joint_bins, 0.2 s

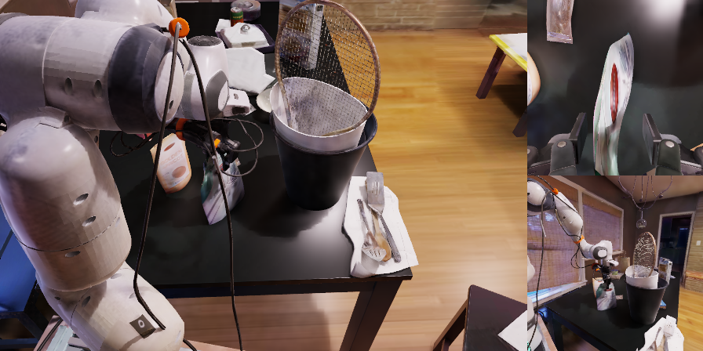R joints -28 3 27 -136 -2 139 24, 503 -8 179, 0 0 -100, -38 -92 0, 52. Camera -227 -269 903, 69 13 -71, 19 -98 0

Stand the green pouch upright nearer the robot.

125 128 131 128 127 128 129 157
